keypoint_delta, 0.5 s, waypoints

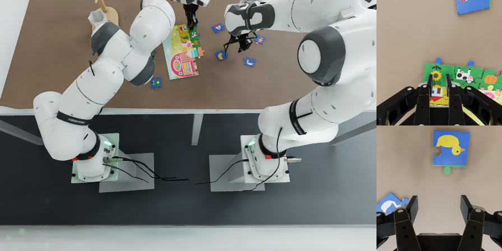R 245 865 716, 0 100 0, -51 0 86, 61. L 23 895 869, 0 100 0, 32 0 -95, 26. Camera 913, 1 94 33, 100 -1 0

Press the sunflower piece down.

R499500501502499498502500498 L502513499498500505500499496
